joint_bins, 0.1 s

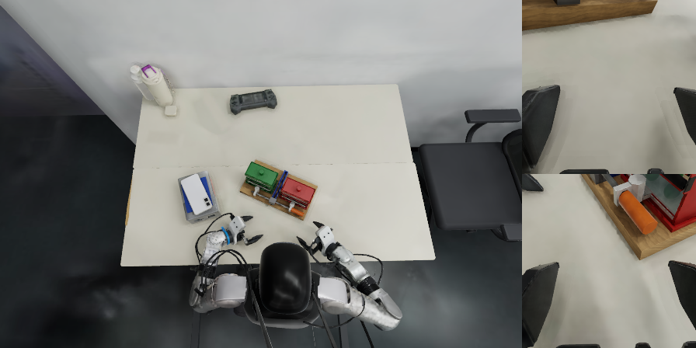R joints 17 -61 13 -35 47 9 11, 198 -110 55, 61 62 -50, 67 -73 -9, 80. L joints 3 33 -1 -13 -21 20 -52, 214 83 21, 39 -83 -40, -83 -51 24, 80. Camera 36 51 1104, 34 2 -94, 3 -100 -1

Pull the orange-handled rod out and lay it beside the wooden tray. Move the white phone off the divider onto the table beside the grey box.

118 124 131 124 124 137 122 221 127 131 135 114 120 148 137 255
